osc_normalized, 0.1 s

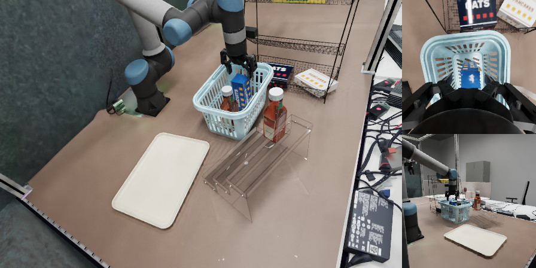R 460 108 192, 0 7 -100, 99 -15 -1, 84. Camera 800 -594 724, -46 51 -73, 85 48 -20

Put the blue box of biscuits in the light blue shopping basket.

[0.002, 0.000, 0.075, 0.000, 0.000, 0.000, -0.99]
